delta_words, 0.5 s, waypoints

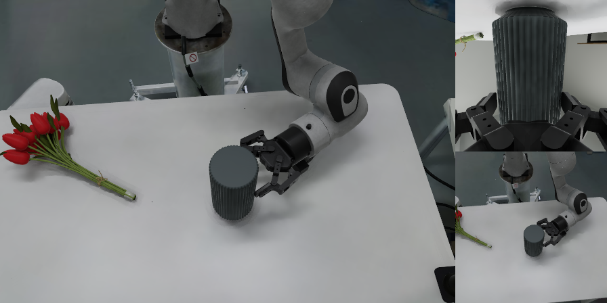R 35 765 346, -82 -1 -58, 58 0 -82, 85. Camera 873, 0 88 47, 100 0 0

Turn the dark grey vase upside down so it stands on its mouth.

R right 34 up 11 away 23 tipaway 0
